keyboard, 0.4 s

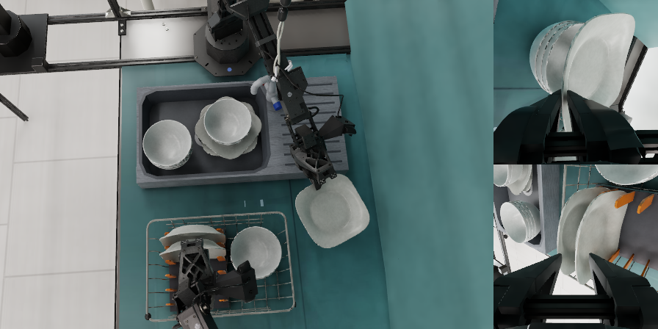R -105 1049 100, -5 82 57, 14 57 -81, 28. L 178 1133 286, 32 75 -58, 35 -66 -66, 3. Camera 1275, 0 96 29, 100 0 0

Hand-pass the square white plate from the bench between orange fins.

R> d81 r42 i10 e2 j1 z15 L> a81 r59 w8 k6 e13 l2 x3
